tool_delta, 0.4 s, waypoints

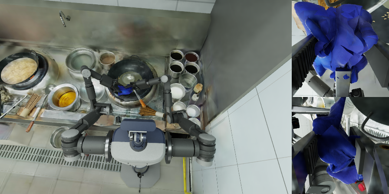R -131 1090 677, -86 50 6, 50 86 -3, 32. L -183 1104 676, 70 72 -4, 6 0 100, 51. Camera 1378, 2 88 48, 100 -2 0

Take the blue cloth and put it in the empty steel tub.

R500505481500500500468 L497500442500499504524
